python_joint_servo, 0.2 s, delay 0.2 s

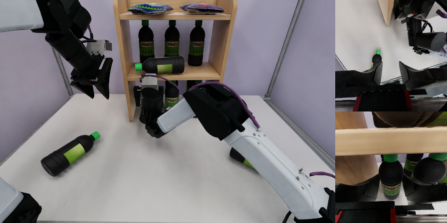R joints 46 152 104 60 43 -7, 543 87 111, 99 4 15, 4 -100 -1, 65. L joints -11 87 87 -58 7 1, 337 220 221, 49 -22 -85, -26 -96 10, 51. Camera -137 7 459, 84 0 -54, 0 -100 1
right.servo_j([0.808, 2.661, 1.807, 1.044, 0.755, -0.118])
right.gripper.move(0.065)
left.servo_j([-0.192, 1.520, 1.514, -1.021, 0.124, 0.013])
left.gripper.move(0.051)

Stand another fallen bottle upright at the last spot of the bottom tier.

right.servo_j([0.809, 2.696, 1.832, 0.953, 0.755, -0.118])
right.gripper.move(0.030)
left.servo_j([-0.274, 1.485, 1.506, -0.880, 0.023, 0.378])
left.gripper.move(0.044)
